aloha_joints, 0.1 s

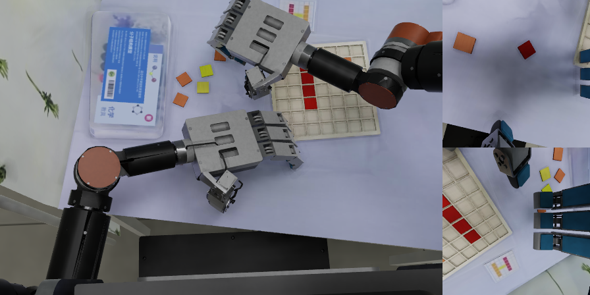R joints -22 93 132 49 -75 -41 -16, 497 -29 72, 13 -15 -98, -92 -39 -6, 18, tips -99 -68 134, -90 -97 126, -65 -114 123, -39 -129 119. L joints -83 -111 -76 94 -49 -66 -103, 271 -3 33, -12 15 -98, 70 -69 -19, 142, tips -105 37 147, -155 202 129, -125 219 128, -94 234 127. Camera 85 36 907, 28 -1 -96, -4 -100 0
[-1.447, -1.946, -1.319, 1.637, -0.851, -1.147, -1.789, 0.98, -0.105, 0.037, 0.147, -0.155, 0.202, 0.129, -0.125, 0.219, 0.128, -0.094, 0.234, 0.127, -0.384, 1.621, 2.299, 0.857, -1.306, -0.713, -0.279, 0.12, -0.099, -0.068, 0.134, -0.090, -0.097, 0.126, -0.065, -0.114, 0.123, -0.039, -0.129, 0.119]

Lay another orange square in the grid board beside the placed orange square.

[-1.447, -1.946, -1.319, 1.637, -0.851, -1.147, -1.789, 0.98, -0.105, 0.037, 0.147, -0.154, 0.201, 0.130, -0.125, 0.218, 0.128, -0.094, 0.234, 0.127, -0.456, 1.651, 2.473, 0.758, -1.477, -0.584, -0.259, 0.14, -0.098, -0.069, 0.134, -0.090, -0.097, 0.126, -0.065, -0.113, 0.123, -0.039, -0.129, 0.119]
